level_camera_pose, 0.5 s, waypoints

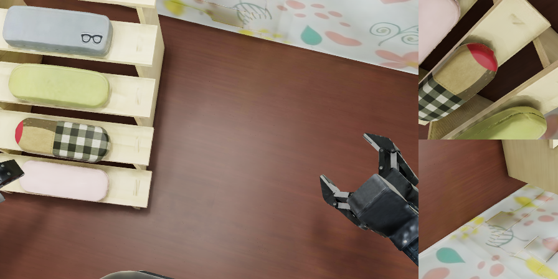R 204 699 144, -35 58 74, 67 -40 63, 80. L -310 738 118, 49 68 55, 60 -72 35, 81. Camera 932, 0 97 24, 100 0 0
R551675286465558574567460563080 L422685279549568555560428535081

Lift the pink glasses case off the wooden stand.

R537680276458576549524457587080 L419699272558566547515434574080
